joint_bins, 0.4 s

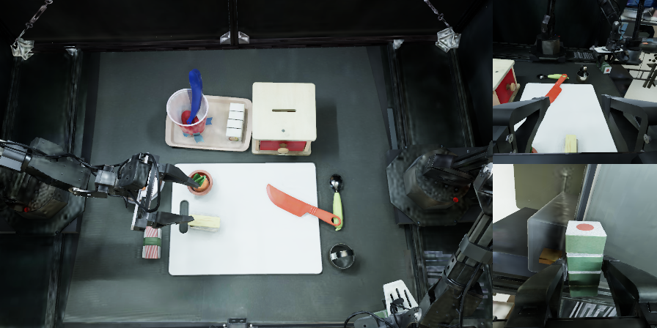R joints 68 11 34 -2 44 57, -304 -348 25, -2 0 -100, 97 23 -2, 38. L joints -12 -20 61 -10 -27 2, -66 90 202, -15 -95 -26, -99 13 12, 64. Camera -260 -16 1049, 30 -1 -95, -2 -100 0

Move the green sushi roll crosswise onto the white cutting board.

129 106 118 130 160 127 118 128 128 128 128 128 128 255
